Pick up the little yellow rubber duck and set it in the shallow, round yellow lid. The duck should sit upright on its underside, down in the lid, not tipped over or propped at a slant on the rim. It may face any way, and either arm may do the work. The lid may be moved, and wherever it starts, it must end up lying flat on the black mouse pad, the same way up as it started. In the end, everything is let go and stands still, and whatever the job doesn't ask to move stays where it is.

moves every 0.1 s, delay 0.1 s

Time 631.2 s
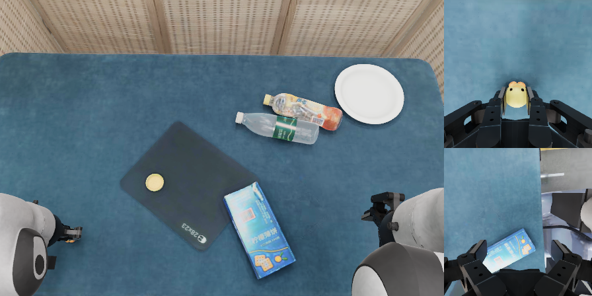C569 R565646261498600497488497401085e551558146 L408710273499600500400499503025e424553215

L519459527500497498490
L525464533500497499490
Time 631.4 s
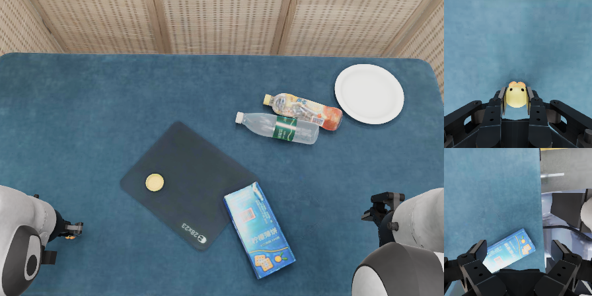C569 R565646261498600497488497401085e551558146 L410705277500600500400500502025e422552209

L529472534
L523484523
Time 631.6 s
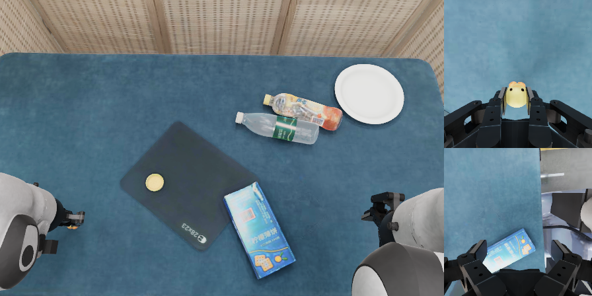C569 R565646261498600497488497401085e551558146 L414700282501600502400501502025e421552206

L529491517498498501490
L534496511497497501490
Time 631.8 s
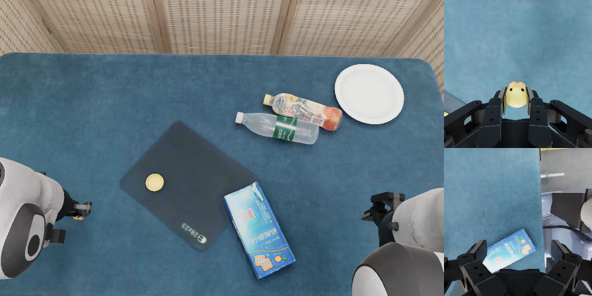C569 R565646261498600497488497401085e551558146 L418698286501600502400501502025e422551206

L541497509497497501490
L544499514497497501490
